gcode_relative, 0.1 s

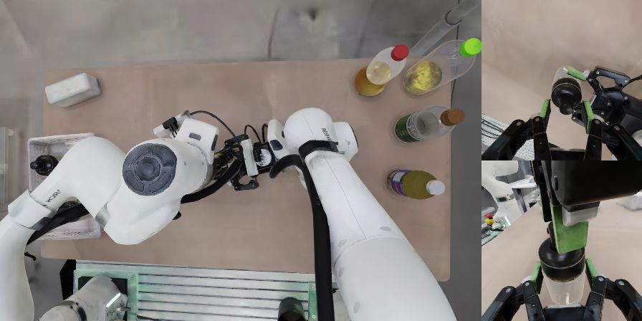R 438 -39 70, -21 95 -24, 98 22 0, 63. L 440 -39 146, -1 0 -100, 49 -87 -1, 48. Camera 449 -206 852, 1 14 -99, 0 -99 -14

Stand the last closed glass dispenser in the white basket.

T1 G91 G1 X0.0 Y0.0 Z0.0 A0.0 B0.0 C0.0 S22.6
T2 G91 G1 X-0.3 Y0.1 Z-2.4 A0.0 B0.0 C0.0 S47.8
